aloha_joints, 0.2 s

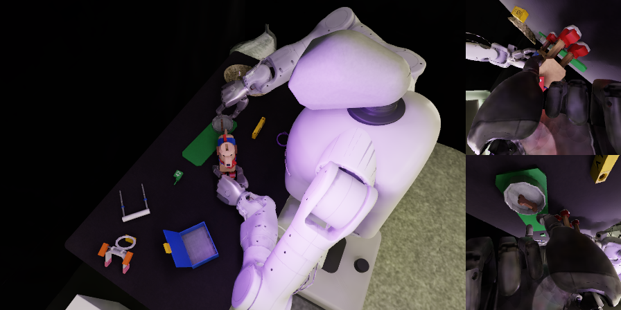R joints 89 -42 -25 86 -106 -14 0, 486 -87 85, 16 26 -95, -83 -49 -27, 19, tips -45 -80 197, -43 -105 197, -26 -77 96, -5 -81 91, 14 -87 80. L joints 21 -56 18 110 -98 -58 -22, 347 111 72, 50 -72 -49, 82 57 0, 55, tips -48 64 200, -49 131 199, -22 72 103, -2 75 100, 16 82 87. Camera 62 534 1045, 27 -43 -86, -85 -53 0
[0.361, -0.984, 0.309, 1.926, -1.708, -1.009, -0.388, 0.59, -0.048, 0.064, 0.200, -0.049, 0.131, 0.199, -0.022, 0.072, 0.103, -0.002, 0.075, 0.100, 0.016, 0.082, 0.087, 1.553, -0.731, -0.441, 1.499, -1.853, -0.242, 0.001, 0.20, -0.045, -0.080, 0.197, -0.043, -0.105, 0.197, -0.026, -0.077, 0.096, -0.005, -0.081, 0.091, 0.014, -0.087, 0.080]

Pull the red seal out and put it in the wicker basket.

[0.361, -0.984, 0.309, 1.926, -1.708, -1.009, -0.388, 0.42, -0.048, 0.063, 0.200, -0.048, 0.131, 0.199, -0.022, 0.072, 0.103, -0.002, 0.075, 0.100, 0.016, 0.082, 0.087, 1.596, -0.735, -0.434, 1.564, -1.837, -0.170, -0.022, 0.23, -0.045, -0.080, 0.197, -0.043, -0.105, 0.196, -0.026, -0.077, 0.096, -0.005, -0.081, 0.091, 0.014, -0.087, 0.080]
